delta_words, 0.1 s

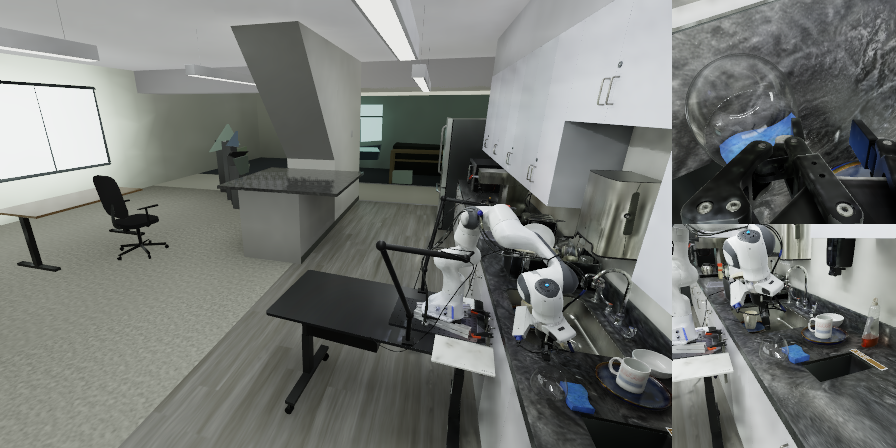R 782 849 1021, 32 92 21, 49 -35 80, 42. Camera 1137, 0 32 95, 100 0 0

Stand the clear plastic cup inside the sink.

R left 2 near 14 tipright 1 close 1
